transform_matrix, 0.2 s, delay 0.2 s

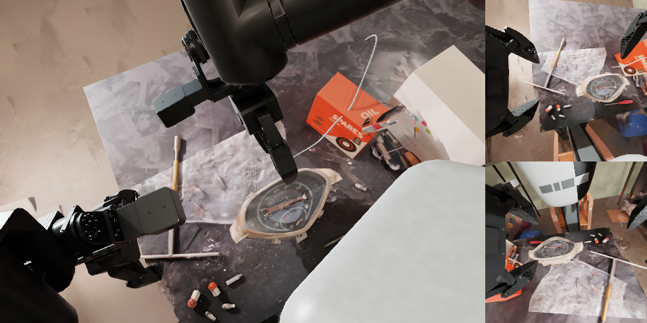R 295 -65 199, -58 -9 -81, 81 -10 -57, 92. L 302 179 152, 3 -26 -97, -99 14 -7, 92. Camera 167 76 772, 28 -15 -95, -47 -88 0
right matrix: 0.031 0.814 -0.580 0.295 0.991 -0.101 -0.088 -0.065 -0.130 -0.572 -0.810 0.199; gripper: 0.092
left matrix: -0.148 -0.988 0.033 0.302 -0.956 0.135 -0.259 0.179 0.251 -0.070 -0.965 0.152; gripper: 0.092

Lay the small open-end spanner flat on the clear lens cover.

done
